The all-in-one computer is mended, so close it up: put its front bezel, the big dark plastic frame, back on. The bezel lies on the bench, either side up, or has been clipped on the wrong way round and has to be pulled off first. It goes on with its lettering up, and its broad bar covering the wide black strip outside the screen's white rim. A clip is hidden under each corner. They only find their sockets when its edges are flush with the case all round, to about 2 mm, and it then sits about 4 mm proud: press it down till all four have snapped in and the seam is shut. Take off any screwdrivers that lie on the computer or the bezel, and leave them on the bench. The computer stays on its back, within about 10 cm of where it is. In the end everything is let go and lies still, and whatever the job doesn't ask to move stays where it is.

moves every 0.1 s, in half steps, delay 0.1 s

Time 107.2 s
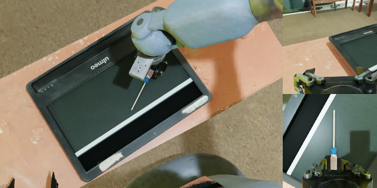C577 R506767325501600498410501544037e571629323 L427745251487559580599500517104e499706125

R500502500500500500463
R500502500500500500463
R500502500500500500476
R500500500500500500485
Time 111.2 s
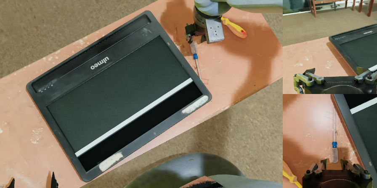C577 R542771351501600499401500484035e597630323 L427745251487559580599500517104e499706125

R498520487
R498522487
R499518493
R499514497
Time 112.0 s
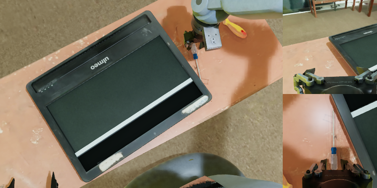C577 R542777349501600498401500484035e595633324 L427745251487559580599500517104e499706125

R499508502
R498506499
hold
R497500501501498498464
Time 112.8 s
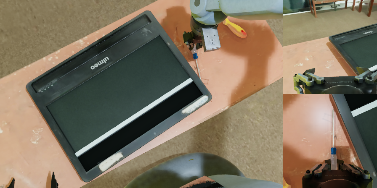C577 R542778349501600499401501483017e595633324 L427745251487559580599500517104e499706125

R500500500500500500484
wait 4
R508488502
R517476507
R528476515
R531484515
R522492510
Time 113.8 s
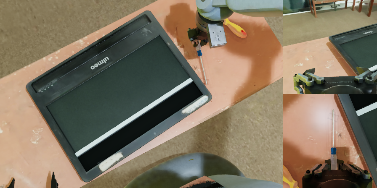C577 R546775351501600499401501483017e598631323 L427745251487559580599500517104e499706125

R517498507
R516504509500502500490
R518506510
R511504508
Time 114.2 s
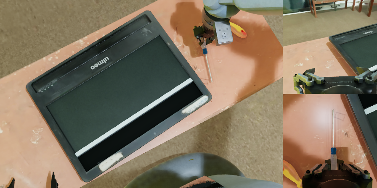C577 R550775352501600499401501484017e600631323 L427745251487559580599500517104e499706125

R509506505
R507510504
R507512504
R504508505
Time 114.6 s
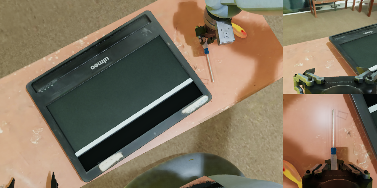C577 R551776353501600498401501484017e601632323 L427745251487559580599500517104e499706125

R503506504
R500506504
R501504503
hold
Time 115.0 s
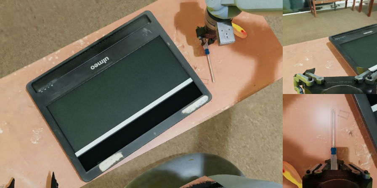C577 R552778353501600498401501484017e601633323 L427745251487559580599500517104e499706125

R498498504500500500516
R498498504500500500516
R499498502500500500513
hold
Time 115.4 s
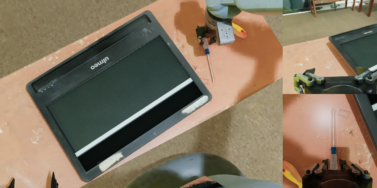C577 R552778353501600498401501484029e601633323 L427745251487559580599500517104e498706125

hold
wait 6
R500474500500504500500 L513504530491510504500
R501448498499506502500 L525508559483520507500
R501442498498514504500 L535502585481528510500e276444480
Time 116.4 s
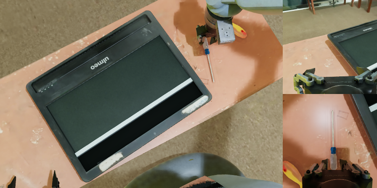C577 R552774353501600498401501486031e602632322 L428747254489563577599502513104e489704126

R504452493494524503500 L538504589478530511500e179352491
R507462492491530504500 L552522581471536511500e163320558
R507468495493536505500 L549528577468536512500e211336634
R509472496493538505500 L541524579469534515500e262332694
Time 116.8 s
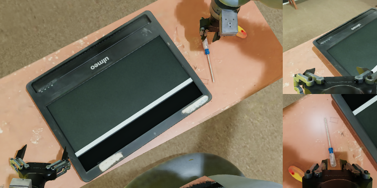C577 R552765351497600493400497505031e607627319 L436747272499573568599508492104e438685131

R508472490491536504500 L530514583473532515500
R508474490491536504500 L519514579483532514500e410450656
R505484496496522503500 L511508563479522514500e427438650
R507484495495522502500 L513508585470530518500e417380723
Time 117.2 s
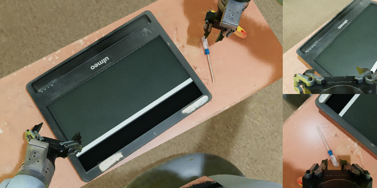C577 R552759350491599489405495530031e613625316 L444750284507580559596510476104e410670157

R506478489491532504500 L511510604462538525500e423324791
R508474493491536504500e545506481 L505514624454548534500e442280849
R508472490490538506500e547508480 L487514636445556547500e472230897
R503470490492538507500 L460514644440564560500e513184927
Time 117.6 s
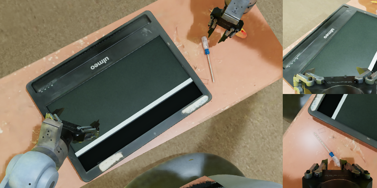C577 R553755348486598485415495552031e619625313 L460752294522580556594498466104e405672176

R505472491491536504500 L420514650436566575500e564152934
R505472487490536506500 L372508656439564587500e620140914
R508472490490536506500 L330496665446558594500e674162871
R507472488490538506500 L314478679458548589500e711224802
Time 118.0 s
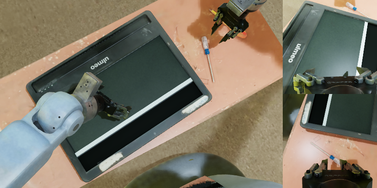C577 R554748347477596483432496574031e627626309 L481760308533591526576490436104e406657222

R506474489491534504500 L349456677475534566500e709328710
R504478489491530504500 L431464642486526538500e664440633
R502484492494522503500 L484494575489516517500
R504490493496514503500 L501504544492508507500
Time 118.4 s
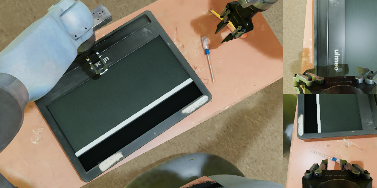C577 R554743345470594484452500588031e634627304 L463756334502600502558500418104e439627263

R503494495497508501500 L497504521
R502498496 L499502511
hold
hold
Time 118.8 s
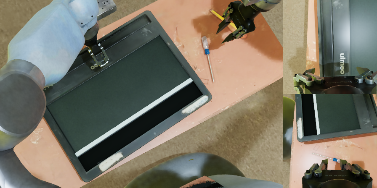C577 R555742345468594484456500590031e636627302 L463757338500600500556500417104e445629268

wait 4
L498518499
L498532499
L499526497
L500520500
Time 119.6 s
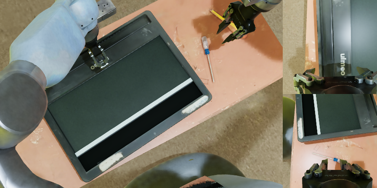C577 R555742345468594484457501590031e636627302 L463761338500600499556499417104e445632268

L499520502
L500524500
L500518500
L499512502
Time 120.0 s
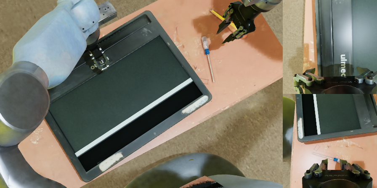C577 R555742345468594484457501590031e636627302 L463765338500600499556499417104e445634269

L499510502
L499512502
L499512502
L497508501
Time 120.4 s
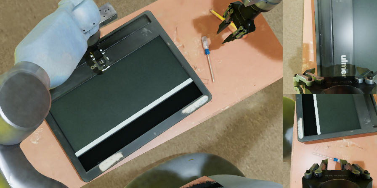C577 R555742345468594484457501590031e636627302 L463767338500600499556499417104e445636270

L497506501
L499506502
L499504502
hold
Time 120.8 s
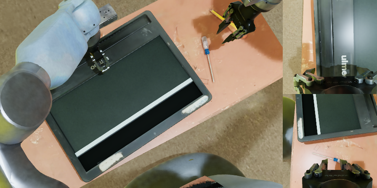C577 R555742345468594484457501590031e636627302 L463768337500600499556499417104e445637270

L499500502502500501460
L499500502502500501460
L501500498500500500460e508494502
L501500498498500499460e508494502
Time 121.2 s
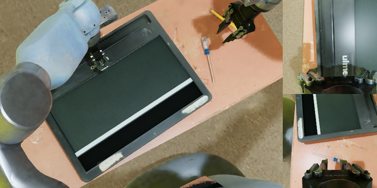C577 R555742345468594484457501590031e636627302 L463769338500600500556500417092e445637270

L501500498498500499460
L501500498500500500460
hold
hold
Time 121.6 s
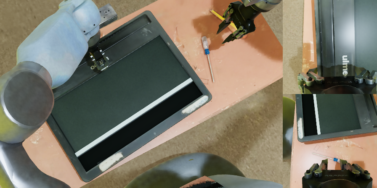C577 R555742345468594484457501590031e636627302 L463769338500600500556500417093e445637270

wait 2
L501494498
L501488498504500502490
L501478498507500504490
L501474498507500504490
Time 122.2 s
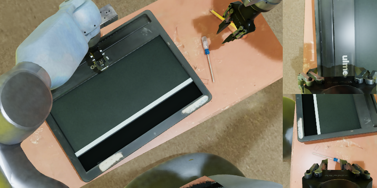C577 R555742345468594484457501590031e636627302 L463767338499600502556502417093e445635269

L502470496509500505490
L502464496510500508490
L503462495510500508490
L503462495510500508490
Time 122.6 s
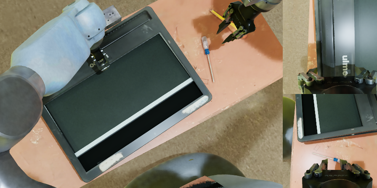C577 R555742345468594484457501590031e636627302 L463761338494599508555510417093e443628266

L502462496511500506490e512452486
L504462497509502505490e520448488
L495468502506502506490
L498478504
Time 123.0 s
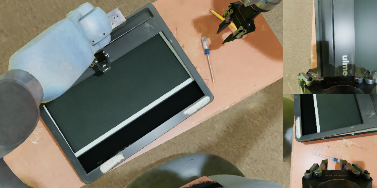C577 R555742345468594484457501590031e636627302 L464754336491599514555517418093e444621263

L497488505
L496494507e511488501
L497496505e511490501
L494496506
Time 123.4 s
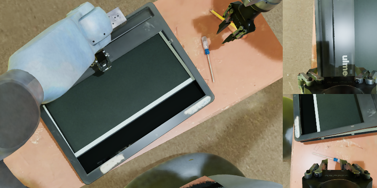C577 R555742345468594484457501590031e636627302 L464752336491599514555517418093e445618263

L496496507
L497498505
L497498505
L497498505
L498498504
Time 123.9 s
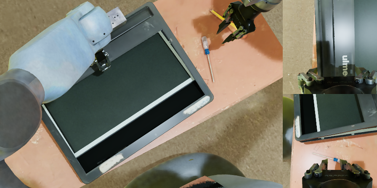C577 R555742345468594484457501590031e636627302 L464752337490598515555518418093e445618263

hold
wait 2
L501500498491500495490
L503500499483500489490
L500500509483506489490
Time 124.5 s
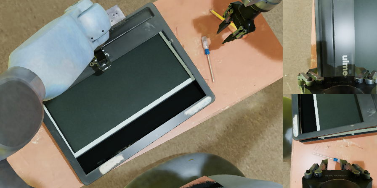C577 R555742345468594484457501590031e636627302 L464752336493599510555512417093e447618264

L499502511484512491490
L507506513489524494490
L513506518495532497490
L517508514496536498490
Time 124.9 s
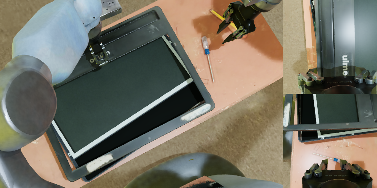C577 R555742345468594484457501590031e636627302 L466752338500600501543501410093e450622267

L521508516500540500490e489532508
L520508513499540502490e477536504
L533508511498540495490
L532506508499542497490
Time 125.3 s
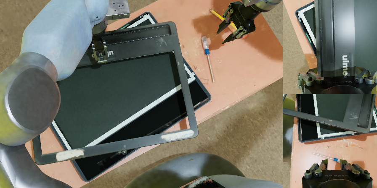C577 R555742345468594484457501590031e636627303 L469753341500600500514500401093e450626269

L525506504500540500490e489526503
R456504497500492500512 L527508497500540500490e478532499
R413506496500486500512 L533508493499540497490
R394506497502482501517 L538508484498542499490
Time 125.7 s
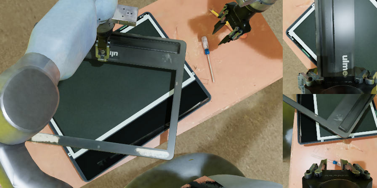C577 R549743344469593483454501589038e632626305 L474754343499600501483501401092e449630270

R400508500502484501511 L535508482498542499490e481524497
R425508500500488500506 L532506479498542499490e470530493
R449504502501492498500 L538508473497540496490
R477504504 L538508468499542497490
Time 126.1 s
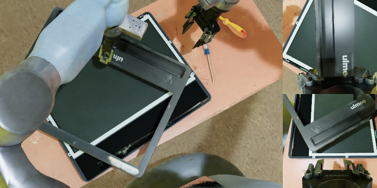C577 R531744343471593480445501583051e617624314 L480755340500600500453500412092e446634270

R489500503e498508504 L533508468500544500490e477518492
R499502506e506508501 L529506463500542500490e469528490
L538508459497540496490
L535508457496542498490
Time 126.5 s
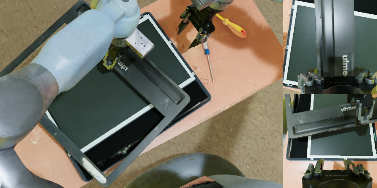C577 R529744343471594480444501583051e615625316 L486756334500600501428500430092e443636269

L531506460498544499490e480520491
L525506459500544500490e470528488
L530508453499540497490
L529508452498542499490
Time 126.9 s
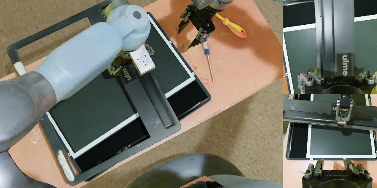C577 R529744343471594480444501583051e615625316 L492757326500600501410500456092e439639267

L523504453498544499490e476522489
L515504456500542500490e469530485
L520508451499540497490
L521508450499542497490
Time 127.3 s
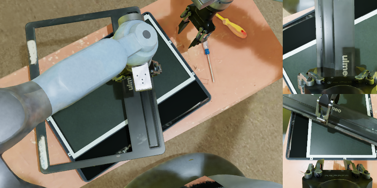C577 R529744343471594480444501583051e615625316 L495758318499600501401499487092e436641265

L514506453498542499490
L510506453498542499490e480520487
L509504455500542500490e478522486
L512506449498542499490
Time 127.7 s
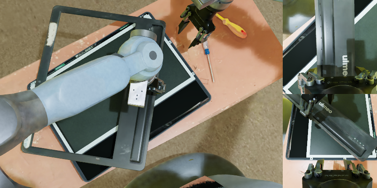C577 R529744343471594480444501583051e615625316 L497760309499600500402499518092e433643263

L513506448498544499490
L508506447498542499490
L507506445499542497490e525426504
L497504446499544502490
